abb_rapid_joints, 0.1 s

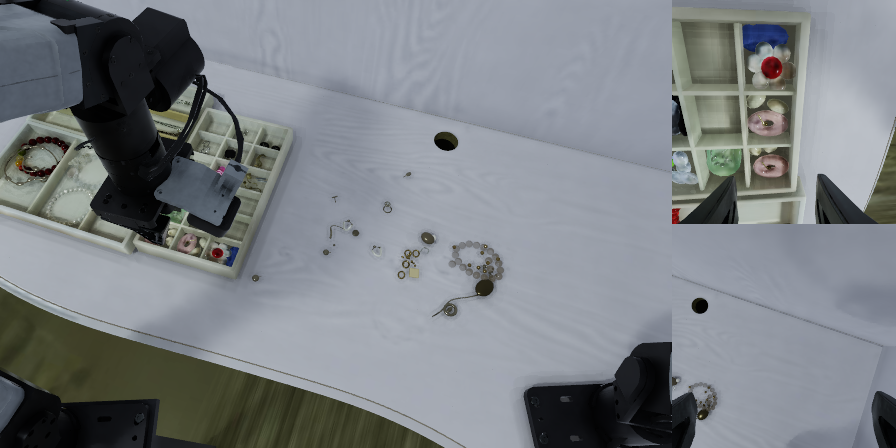R joints -13 78 99 -85 -5 -12, 276 -358 306, 46 -2 -89, 1 -100 2, 98. L joints -26 92 63 -66 0 81, 229 199 76, -7 2 -100, -96 29 7, 45. Camera -34 27 567, 46 -5 -89, -4 -100 3
T_ROB_R: MoveAbsJ [-13.2,77.7,99.2,-84.6,-5.2,-12.3], vmax, fine, tool0;
T_ROB_R: g_MoveTo 98.2;
T_ROB_L: MoveAbsJ [-25.9,91.9,63.3,-65.6,0.4,80.9], vmax, fine, tool0;
T_ROB_L: g_MoveTo 44.7;

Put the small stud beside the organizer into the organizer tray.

T_ROB_L: MoveAbsJ [-41.1,91.1,63.4,-63.0,0.0,65.6], vmax, fine, tool0;
T_ROB_L: g_MoveTo 36.5;
